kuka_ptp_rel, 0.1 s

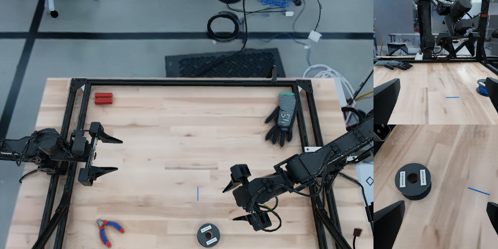R joints 26 77 46 -17 6 5, -145 -127 132, -20 63 -75, 95 32 1, 80. L joints -3 1 1 1 0 0, -16 219 188, -7 -100 2, -100 7 1, 80. Camera -303 26 1043, 42 -2 -91, 1 -100 2

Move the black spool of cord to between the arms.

R: PTP_REL {A1 0.37, A2 6.61, A3 8.21, A4 -6.75, A5 -1.69, A6 -1.17}
